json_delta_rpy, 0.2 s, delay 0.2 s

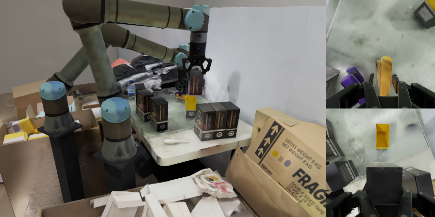R 389 -372 269, 0 0 -100, 52 -85 0, 59. L 696 -144 53, 0 0 -100, -98 19 0, 42. Camera -596 -814 569, 77 49 -40, 54 -84 1

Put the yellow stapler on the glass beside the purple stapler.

{"right": {"grip": 0.21}, "left": {"position": {"x": -2.5, "y": 7.7, "z": 51.0}, "rotation": {"roll": 0.7, "pitch": -0.7, "yaw": -3.6}, "grip": 0.49}}
